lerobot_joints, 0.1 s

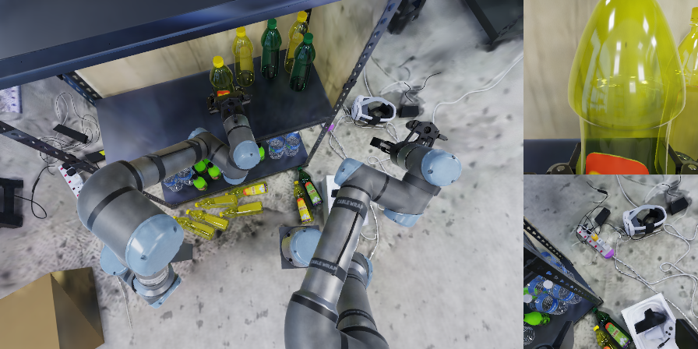R joints -120 -62 -130 -50 100 -1, 302 -578 840, 48 -8 -87, -41 -90 -14, 87. L joints -130 -114 -112 20 142 -21, 539 -43 859, 93 26 -27, 26 -96 -1, 68. Camera 3 -151 1677, 26 -1 -97, -4 -100 0
{"right_j1.pos": -119.7, "right_j2.pos": -61.9, "right_j3.pos": -129.9, "right_j4.pos": -50.2, "right_j5.pos": 99.6, "right_j6.pos": -0.6, "right_grip.pos": 100, "left_j1.pos": -130.1, "left_j2.pos": -113.8, "left_j3.pos": -111.8, "left_j4.pos": 19.5, "left_j5.pos": 142.5, "left_j6.pos": -21.2, "left_grip.pos": 77}

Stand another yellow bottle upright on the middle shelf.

{"right_j1.pos": -119.7, "right_j2.pos": -61.9, "right_j3.pos": -129.9, "right_j4.pos": -50.2, "right_j5.pos": 99.6, "right_j6.pos": -0.6, "right_grip.pos": 100, "left_j1.pos": -127.4, "left_j2.pos": -115.3, "left_j3.pos": -109.9, "left_j4.pos": 21.0, "left_j5.pos": 140.1, "left_j6.pos": -19.3, "left_grip.pos": 32}
